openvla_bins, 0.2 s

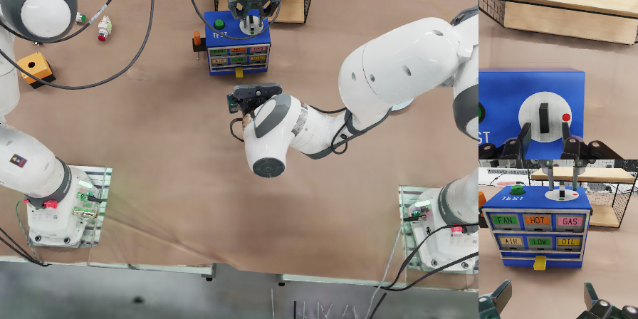R 38 -201 1085, -5 -64 77, 100 -7 1, 82. L 40 -385 1072, 1 36 93, 99 -10 3, 35. Camera 1061, 0 -34 -94

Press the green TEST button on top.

128 128 128 128 128 128 255 125 123 115 128 126 125 107
